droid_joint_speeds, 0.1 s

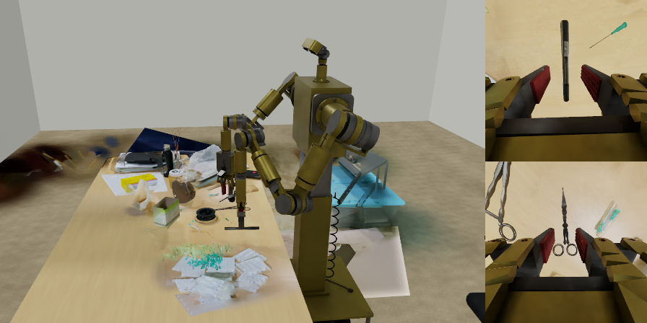R joints -46 101 -165 82 41 -103 -143, 398 -77 26, -1 -1 -100, 70 -72 0, 33. L joints -113 -91 142 -114 -23 128 -60, 365 234 37, -1 0 -100, -10 -100 0, 47. Camera 527 1774 862, -10 -93 -34, -99 11 0

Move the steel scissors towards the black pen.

[-0.01, -0.02, 0.00, 0.04, -0.01, 0.00, 0.03, 0.59, 0.00, 0.00, 0.00, 0.00, 0.00, 0.00, 0.00, 0.42]
